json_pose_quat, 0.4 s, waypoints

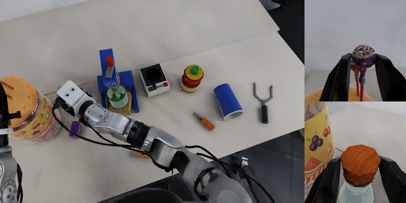R 433 135 122, 81 52 -27, 54 -84 1, 42. L 398 232 300, 93 -17 31, -19 -98 3, 26. Camera 90 -20 680, 37 -14 -92, -35 -94 0
{"right": {"position": [0.433, 0.135, 0.122], "rotation": [0.169, -0.763, -0.227, -0.581], "gripper": 0.042}, "left": {"position": [0.398, 0.232, 0.300], "rotation": [0.087, 0.585, -0.042, 0.805], "gripper": 0.026}}

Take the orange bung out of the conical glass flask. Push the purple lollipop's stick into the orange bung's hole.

{"right": {"position": [0.387, 0.131, 0.194], "rotation": [0.325, -0.747, -0.274, -0.511], "gripper": 0.027}, "left": {"position": [0.379, 0.213, 0.334], "rotation": [0.027, 0.521, -0.218, 0.825], "gripper": 0.014}}
